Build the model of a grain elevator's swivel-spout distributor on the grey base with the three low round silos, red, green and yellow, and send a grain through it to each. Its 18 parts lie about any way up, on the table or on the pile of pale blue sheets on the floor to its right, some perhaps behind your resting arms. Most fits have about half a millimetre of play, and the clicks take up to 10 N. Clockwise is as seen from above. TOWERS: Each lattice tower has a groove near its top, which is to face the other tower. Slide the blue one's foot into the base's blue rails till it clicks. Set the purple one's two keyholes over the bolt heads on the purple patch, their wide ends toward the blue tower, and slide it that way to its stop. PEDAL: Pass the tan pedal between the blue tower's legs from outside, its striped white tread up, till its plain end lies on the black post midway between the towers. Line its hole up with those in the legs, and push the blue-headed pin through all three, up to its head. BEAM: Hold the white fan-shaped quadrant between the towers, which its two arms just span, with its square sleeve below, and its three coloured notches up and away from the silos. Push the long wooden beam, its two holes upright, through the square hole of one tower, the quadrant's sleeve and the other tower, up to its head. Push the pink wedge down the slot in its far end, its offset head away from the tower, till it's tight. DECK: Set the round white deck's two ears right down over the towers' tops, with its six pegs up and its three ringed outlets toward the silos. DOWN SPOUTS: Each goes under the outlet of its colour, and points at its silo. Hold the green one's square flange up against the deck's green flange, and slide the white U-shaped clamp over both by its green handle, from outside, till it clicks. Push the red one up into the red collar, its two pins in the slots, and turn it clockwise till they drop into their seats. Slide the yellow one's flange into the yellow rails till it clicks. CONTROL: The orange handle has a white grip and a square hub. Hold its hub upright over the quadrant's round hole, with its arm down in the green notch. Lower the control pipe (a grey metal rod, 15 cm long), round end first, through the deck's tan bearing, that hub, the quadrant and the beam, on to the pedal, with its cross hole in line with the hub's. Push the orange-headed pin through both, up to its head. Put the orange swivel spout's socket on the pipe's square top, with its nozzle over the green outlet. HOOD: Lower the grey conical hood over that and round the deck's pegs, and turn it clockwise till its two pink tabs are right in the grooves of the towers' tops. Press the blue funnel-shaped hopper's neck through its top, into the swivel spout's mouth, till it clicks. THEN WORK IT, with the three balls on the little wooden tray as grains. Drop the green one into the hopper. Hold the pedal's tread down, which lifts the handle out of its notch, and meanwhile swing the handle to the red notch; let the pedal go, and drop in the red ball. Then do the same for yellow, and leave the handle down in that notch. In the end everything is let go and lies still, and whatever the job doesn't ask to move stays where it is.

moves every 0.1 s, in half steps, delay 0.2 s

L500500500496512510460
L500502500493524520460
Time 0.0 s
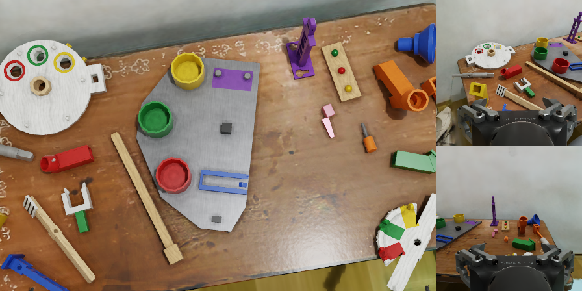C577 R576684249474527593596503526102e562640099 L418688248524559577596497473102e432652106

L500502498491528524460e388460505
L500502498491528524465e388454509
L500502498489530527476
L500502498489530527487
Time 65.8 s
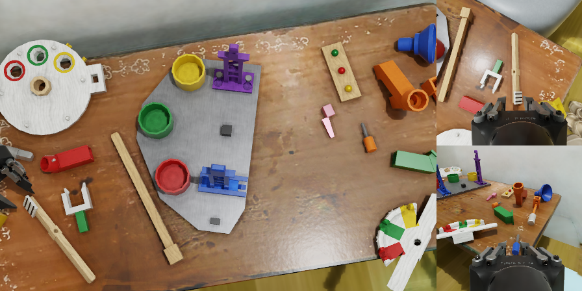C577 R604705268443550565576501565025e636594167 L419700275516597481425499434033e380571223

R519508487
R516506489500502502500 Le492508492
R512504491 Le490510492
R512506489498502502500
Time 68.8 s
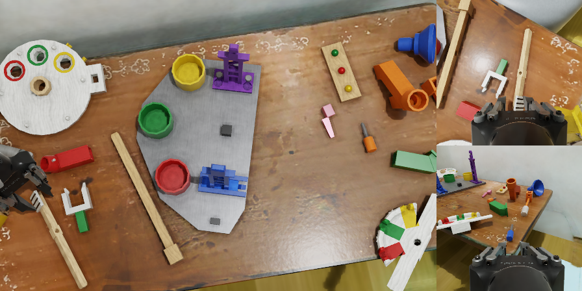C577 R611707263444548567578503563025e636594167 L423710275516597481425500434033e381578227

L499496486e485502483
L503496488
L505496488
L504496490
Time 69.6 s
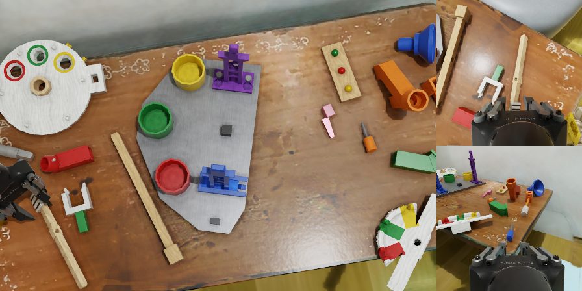C577 R611707263444548567578503563025e636594167 L424708271516597481425500434033e378578224

hold
R483508513492510494500 L494500506500512498500
R469514526481518487500 L491500514500524498500
R461496526490512492500 L493502518502518500500
R467490528498506498500 L499506514502510500500
R479508521496506496500 L500512506500510498500
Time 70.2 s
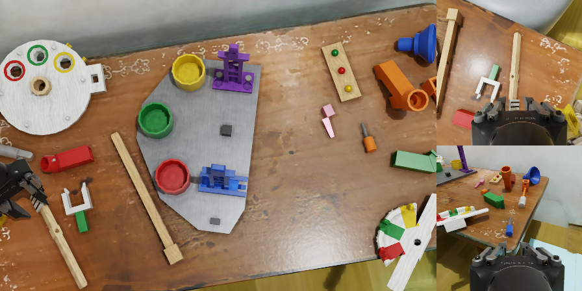C577 R609710265452557567583503556025e636593164 L422708272514597480418500442033e379578225

R477508523496506496500 L500512506500510498500
R477504519496504498500 L500510506500508500500
R485502517 L502510504
R489502517 L506512502e496514498
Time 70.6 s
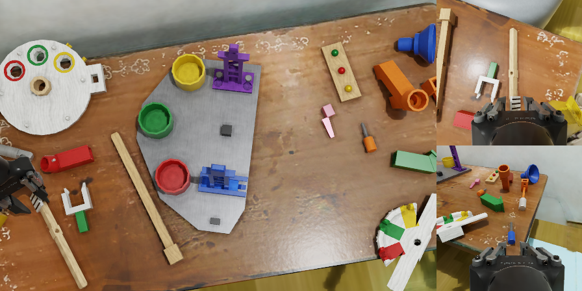C577 R605712269457561567585503552025e636594165 L421710273513597479415500448033e380579227

R493504514 L504512500e494516496
R496506510 L504510500
R498506508 L502510500
R496508508 L504510502
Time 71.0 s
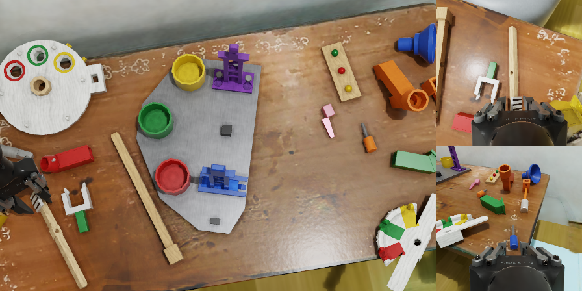C577 R602713271457561566585504552025e636594167 L422712273513597478414500449033e380581228

R498506506 L504508502
R500504504500500498474 L502504502502500500467
R502502502500500498474 L502500504502500500467
R500500500500500500484 L504500502500500498478
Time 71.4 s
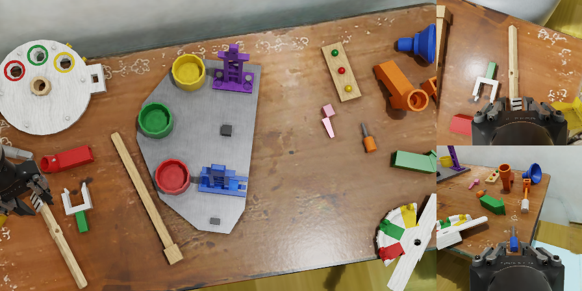C577 R602714273457561567585503552020e637595169 L422714273513597478414500449028e380582228

R500500500500500500486 L504502500500500498486
R500500500500500500486 L504500502500500500488
R500500500500500500486 L504500502500500500488
L504500500500500500488
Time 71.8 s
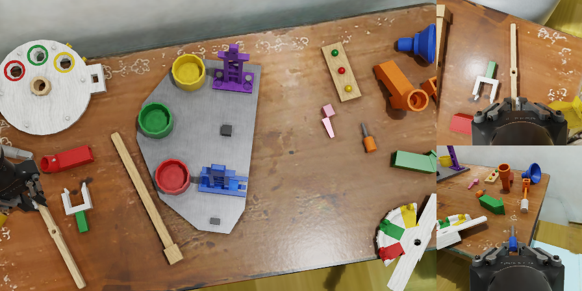C577 R602714273457561567586503552015e637595169 L422714273513597479414500449013e380582228

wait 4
L502500500500500498514
L502500500500500498506
hold
hold
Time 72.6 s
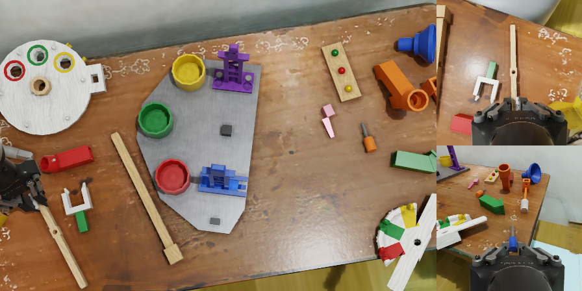C577 R602714273457561567586503552015e637595169 L422714273513597479414500449017e380582228

hold
hold
L500490502
L500480502
L498462502
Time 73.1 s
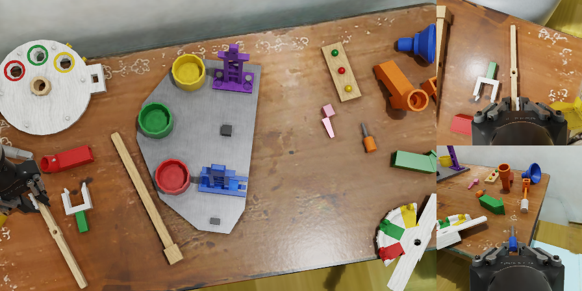C577 R602714273457561567586503552015e637595169 L422714273513597479414501449019e380582228

L500450500
L500464500502500502515
L500484500502500502515
L498498496500500500511
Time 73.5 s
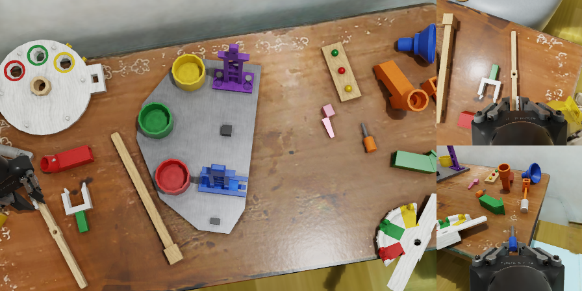C577 R602714273457561567586503552015e637595169 L423707274514597479414501449020e379579225

L496500498
L496500498
hold
hold
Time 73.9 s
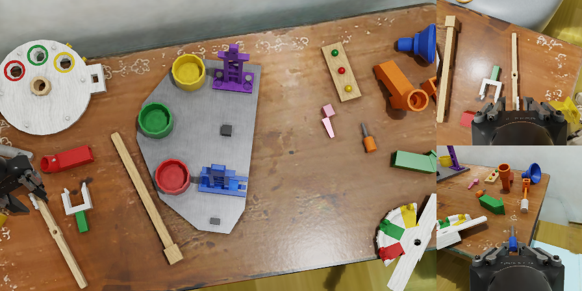C577 R602714273457561567586503552015e637595169 L423706273514597479414501449033e379579225

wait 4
L500512510
L499524518
L507520516
L511508512
L517500511
L517500511
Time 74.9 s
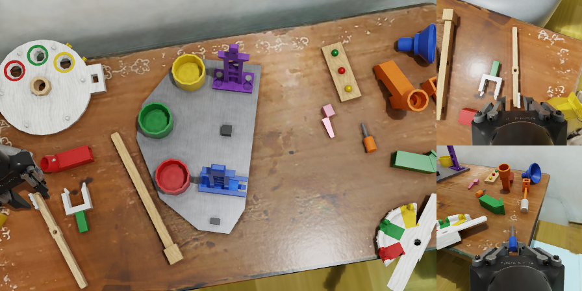C577 R602714273457561567586503552015e637595169 L422709275513597479414501449033e380580227

L522488493
L525478477
L519482479
L508494492e494506494
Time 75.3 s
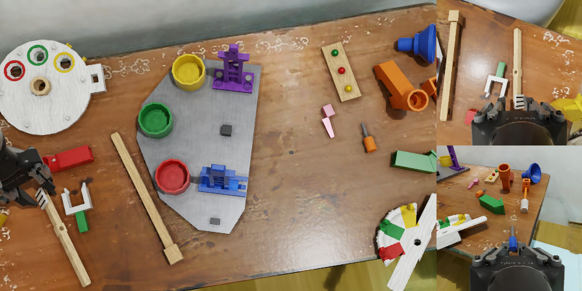C577 R602714273457561567586503552015e637595169 L426707276513597480414501448033e381579228

Le496510498
hold
hold
hold
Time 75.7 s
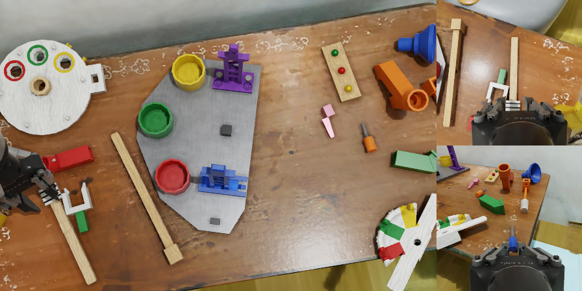C577 R602714273457561567586503552015e637595169 L427706274514597479414501449033e380579226

hold
L493510514498504502506
L487518527498506502506
L487518531
L491514526498502500500
L495512520498504500500
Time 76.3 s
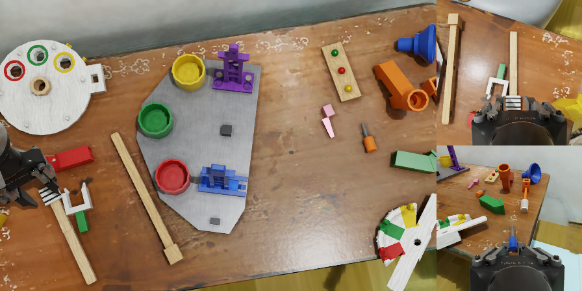C577 R602714273457561567586503552014e637595169 L425708277512597478413500451038e382580229

L498512510
L502514500
L506512496e494516498
L506512498e494516496
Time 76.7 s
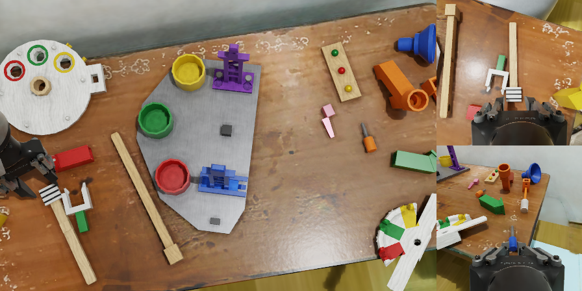C577 R602714273457561567586503552014e637595169 L424710280511597477412499452038e384582232

L504512498
L504512498
L504510498
L504504500500500500462
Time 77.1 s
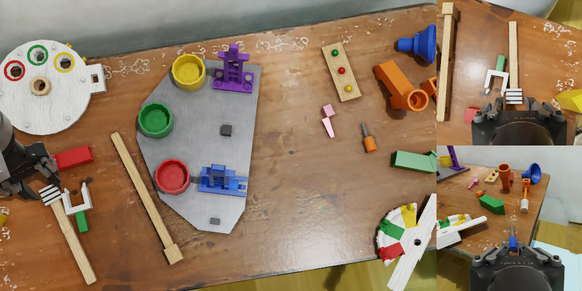C577 R602714273457561567586503552014e637595169 L424713279511597477412499452038e384585232

L504502500500500500462
L504500500500500500471
L502500500500500500471
L502500500500500500471
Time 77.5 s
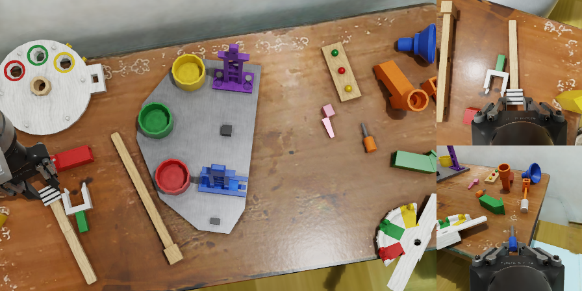C577 R602714273457561567586503552014e637595169 L425714279511597477412499452030e384585232

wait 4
L502470500
L502442500
L526438501502488498490
L550448496502478498490
L552460492500478500490
L556462493500478500490
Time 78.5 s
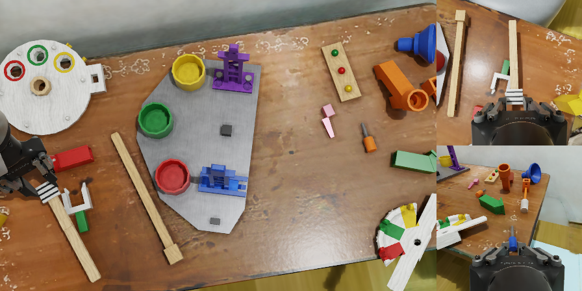C577 R602714273457561567586503552014e637595169 L428705279513597478416499446030e382581230

L562462491500474500490
L554466491502478498490e494492490
L554468489502478498490e494496490
L561470487500470498490
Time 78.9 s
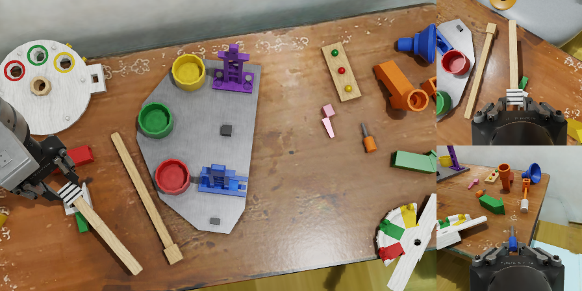C577 R602714273457561567586503552014e637595169 L439697277516597481427499432030e382577229

L552474490500480498490
L551478488502478500490
L561476485502468500490
L549480486500482498490
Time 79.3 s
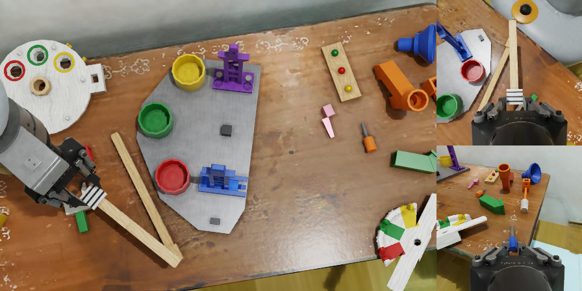C577 R602714273457561567586503552014e637595169 L449693275520597484441499419030e382575227

L547484486500480498490
L555484485500468500490
L567484475502466498490
L567488475502466498490
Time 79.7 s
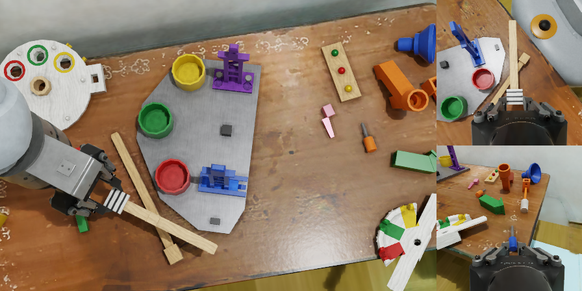C577 R602714273457561567586503552014e637595169 L459689273522597488459499409030e382574227

L563494471500464498490
L559496471500464498490
L556500467500466498490
L552502467500466498490e539452522
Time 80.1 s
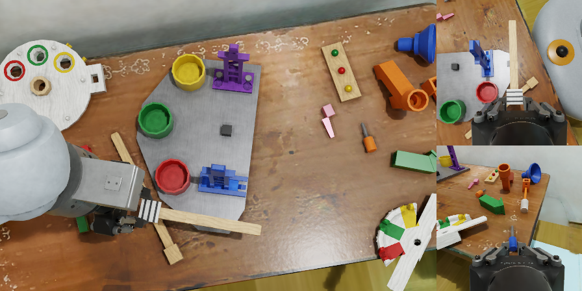C577 R602714273457561567586503552014e637595169 L471687269525597496486500401030e383575228

L548508466500466500490e557424527
L531510472502466504490
R500472500 L529514469500464504490
R500444500 L532516466500464502490e535488526
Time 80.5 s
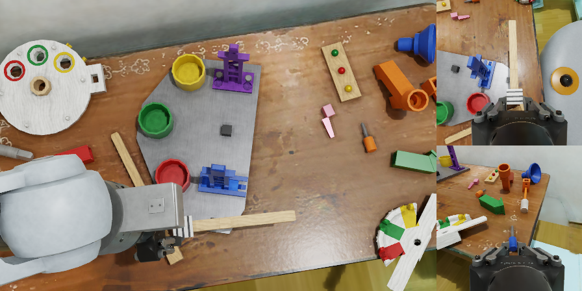C577 R602714273457561567586503552014e636595168 L482688263527596503513499401030e389569232

R473438513504490502490 L527516469500472500490
R443450523504480502490 L521516473500476500490
R431462523504476502490 L521514479500476500490e543478522
R427470522504478502490 L523514483500476498490e557466523
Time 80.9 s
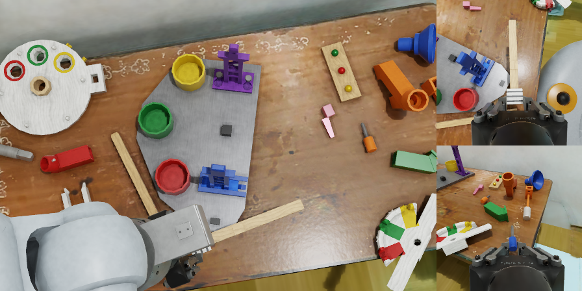C577 R599706273454562564583504556014e636593163 L487691257524597509537500407030e396567237

R425480518502478502490 L512516491502476502490
R421484516502476504490 L512518493502476502490
R453488512502486502490 L512512491500488500490
R452494510502488500490 L514512493500486498490e533492514
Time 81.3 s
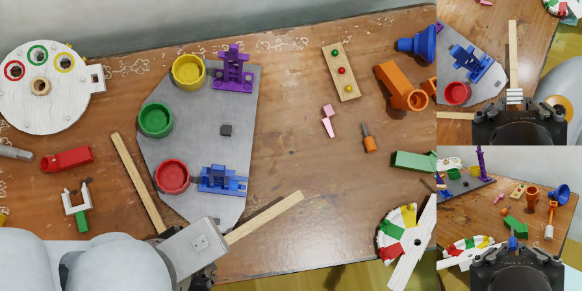C577 R585702276444560557573504568014e636595167 L491694255522597514554500416030e404564242

R438496509502484502490 L516516497502478498490e539498520
R418494512504478504490 L512520495502476502490
R450494508502486502490 L508514494500486500490
R452498508502488500490 L512512493500486498490
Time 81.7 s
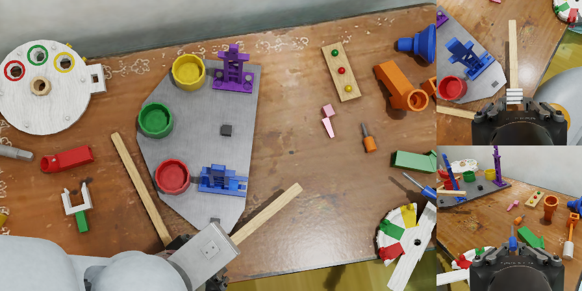C577 R573702277437559551565504576014e637596174 L494697254520596517565500424030e411565245

R438502507502484500490 L512516495500478500490
R420502508502480502490 L513522487500476500490
R450500506502488502490e497520522 L510512496500486498490
R452502504502488502490e497524520 L506512490500486498490
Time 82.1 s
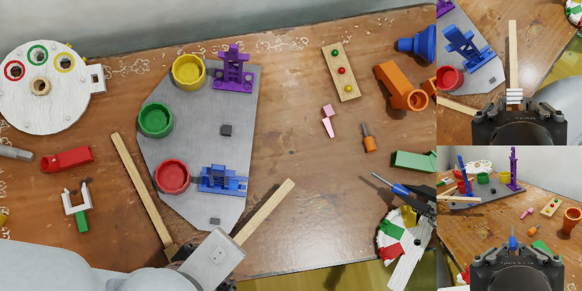C577 R562702279432559544557504582014e636598181 L495700252517596520574500433030e415568249

R442510501500486502490 L503512488500478500490
R424510502500482502490 L503516478500476500490
R452504504502488502490 L505510486500486500490e494540508
R454506504502488502490 L499508480498486500490e486546507
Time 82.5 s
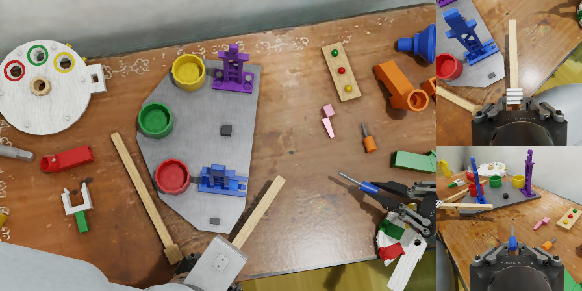C577 R551703279427557538548504588014e635602188 L496703250515596522583500444030e417573251

R442510505502484500490 L495508480500478498490
R422510504502480502490 L493510472500474498490
R452504502500488502490 L497508480500484498490
R456506504500486500490 L495506480500486500490e488540503
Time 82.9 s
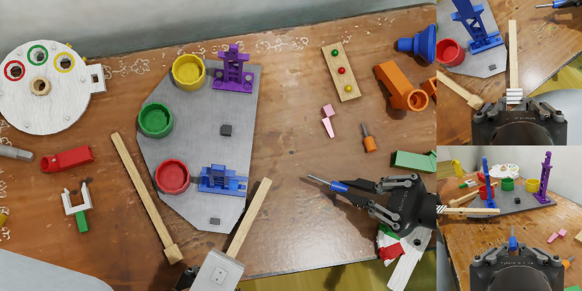C577 R539705280423556531539503592014e633605196 L495705247511596524590500456030e417581253

R444508505502482500490 L487504481500478500490e482548501
R430504505504480502490e478536543 L489506473498478498490
R454502506502488502490e485530523 L493504480498486498490
R462504504500490502490 L491502486500488500490
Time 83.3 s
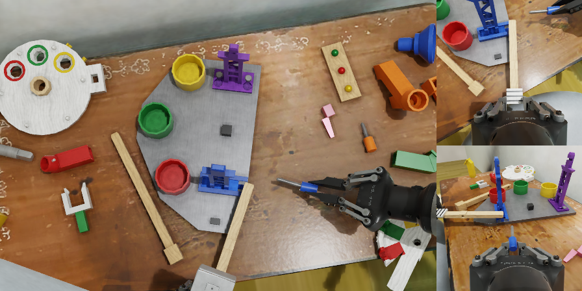C577 R528706280420556522528503596014e629609204 L493706243508596526595500469030e416588254

R466504502502488502490 L490500490500486500490e492524498
R464502504502488502490 L491500488500488500490e492522498
R474502503502492500490 L494500490500490498490
R478500503502494500490 L496500492500492498490
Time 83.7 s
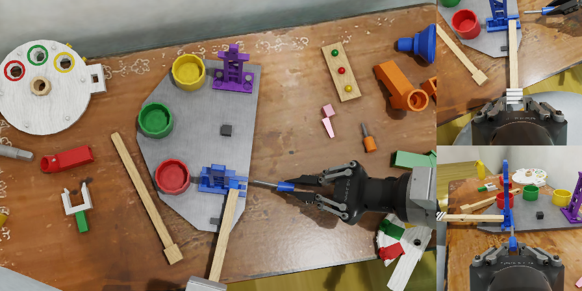C577 R520707280417554515519502598014e626613210 L491707240506596526597500478030e415591254

R484498503502494502490 L494500496500492500490
R486498505 L496500496500494500490
R488500505502496500490 L498500496500494500490
R488498503 L496500496
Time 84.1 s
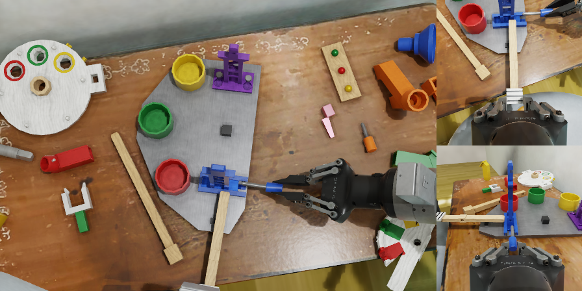C577 R516707280416554512515501599014e624615213 L490707239505596526599500483030e414593253

R488498503500496500490 L496500496500496500490
R488498505500496500490 L496500496
R492498504
R498496504
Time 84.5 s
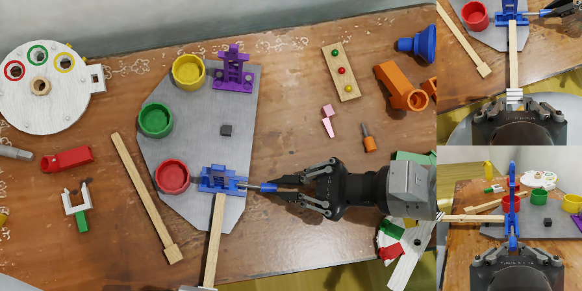C577 R513708280416554510512501599014e623616215 L489707238504596526599500485030e414594254

R500496504
R500496504
R500496504
hold
hold
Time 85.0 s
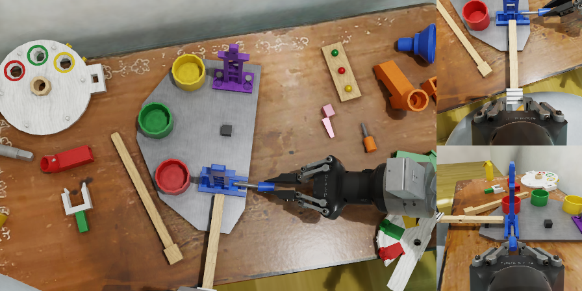C577 R513708281416554509512501599014e622616215 L489707238504596526599500486030e414594253

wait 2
L500504510502498500490
L499506516
L499504514
L500502510
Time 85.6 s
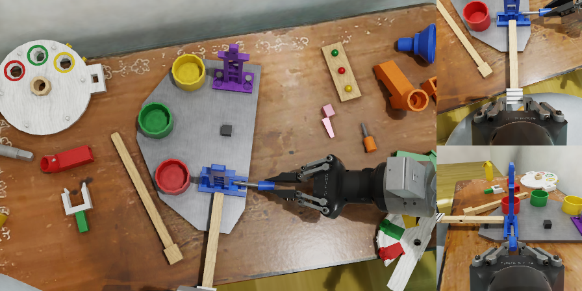C577 R513707281416554509512501599014e622616215 L489707239504596527599500487030e414594253

L502500508
L502500510
L504498510
L504498510
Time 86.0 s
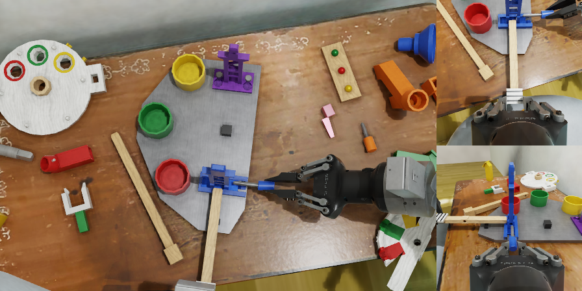C577 R513707281416554509512501599014e622616215 L489708240504596527599500487030e414594253

L504498510
L504498510
L502498510
L503498512
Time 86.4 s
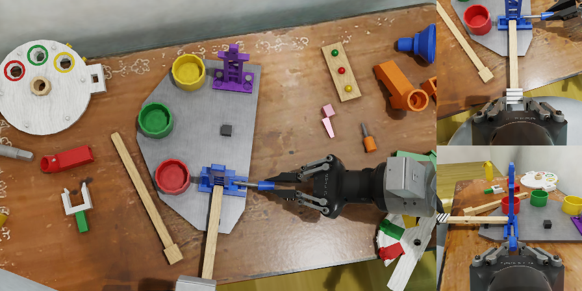C577 R513707281416554509512501599014e622616215 L489708241504596527599500487030e413594253

L503498512
L502498510
L502498506
L502498504
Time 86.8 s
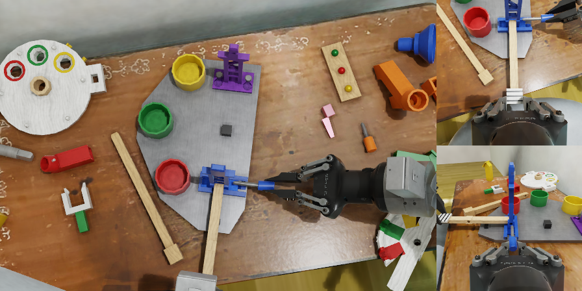C577 R513707281416554509512501599014e622616215 L489708242504596527599500487030e413594253

L502500504
L502500504
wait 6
L503498522
L506498542
L507498556
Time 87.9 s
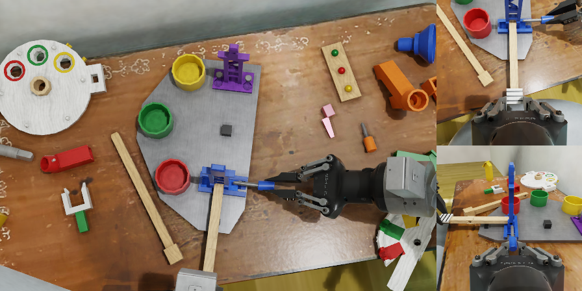C577 R513707281416554509512501599014e622616215 L489708243504596527599500487030e413594253

L507500556
L507498556
L507498554e486510495
L504498536e484516495
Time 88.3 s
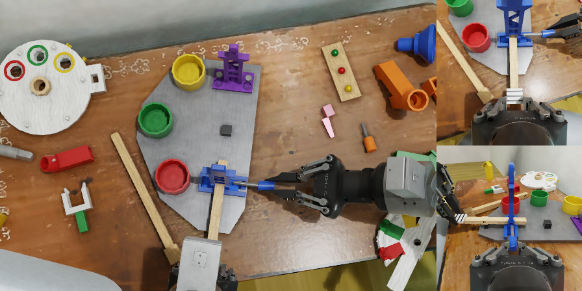C577 R513707281416554509512501599014e622616215 L491708253504596527599500486030e411592252

L501500528
L503500526
L503500528
L503500524
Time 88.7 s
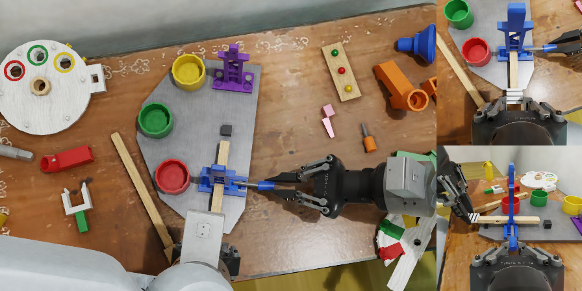C577 R513707281416554509512501599015e622616215 L491708260504596527599500487030e410594252

L503500514
L501500512
L501500512e494512496
L503500512e494512496
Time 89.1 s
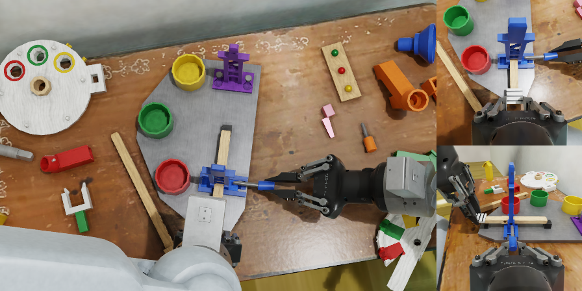C577 R513707281416554509512501599015e622616215 L492708264504596527599500487030e410594252

L502502510
L500502510
L501502512
L500502508
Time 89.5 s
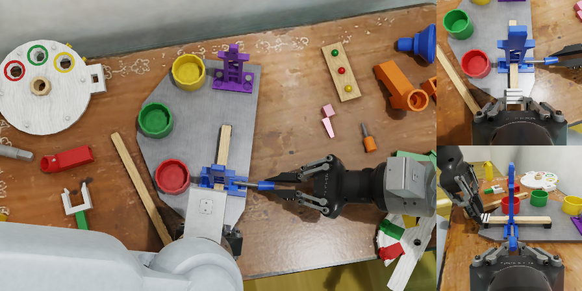C577 R513707281416554509512501599015e622616215 L492708266504596527599500487030e409595251

hold
hold
hold
hold
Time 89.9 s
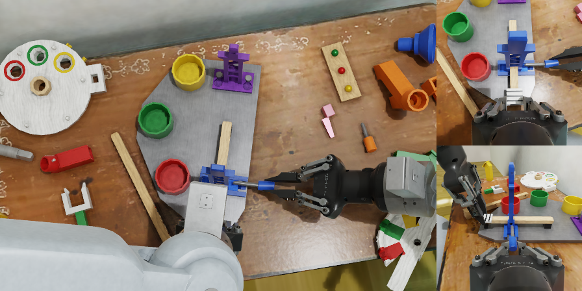C577 R513707281416554509512501599015e623616215 L492708268504596527599500487030e409595251

R494502496504502498490 L500502498
R488502495508504496490 L500502498502500498490
R486500491
R490500490 L500502496
R494504496
R492502496
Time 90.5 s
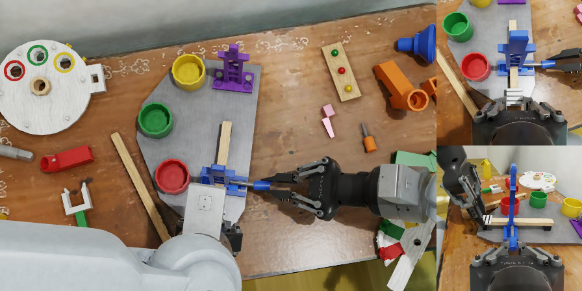C577 R511707281417555513514497599015e623615215 L492708268505596528599499487030e409595251

R490502496
R490502498
R488502499
R486500499
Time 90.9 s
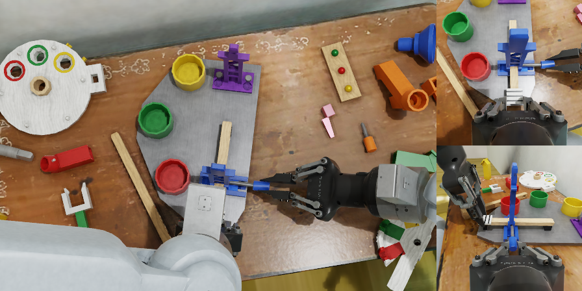C577 R511707281418555513514498599015e623616215 L492708268505596528599499487030e409595251

R486500499
R484498499
R482498499
R490500500
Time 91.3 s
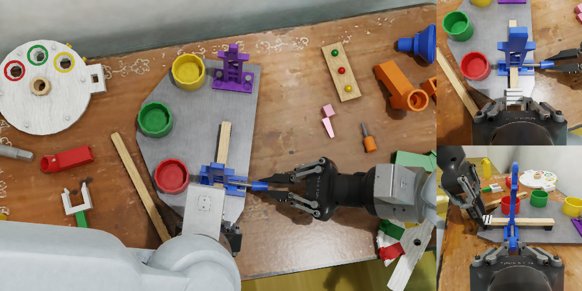C577 R510708281418555512513498599014e622616215 L492708267505596528599499487030e409595251

R490500500
R490500500
R492498500
R496498500
